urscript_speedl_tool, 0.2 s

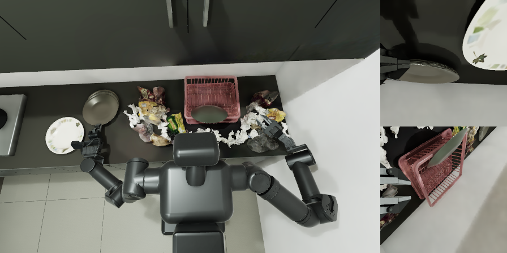R 400 1028 374, -51 34 79, 64 -46 61, 22. L -598 1178 379, -13 46 88, -5 -89 46, 2. Camera 1238, 0 95 30, 100 0 0

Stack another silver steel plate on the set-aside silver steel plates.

speedl(in_tool([0.000, 0.000, 0.000, 0.00, 0.00, 0.00]), a=5) # right
rq_move(203) # right
speedl(in_tool([0.002, 0.001, 0.002, 0.00, 0.00, 0.00]), a=5) # left
rq_move(255) # left
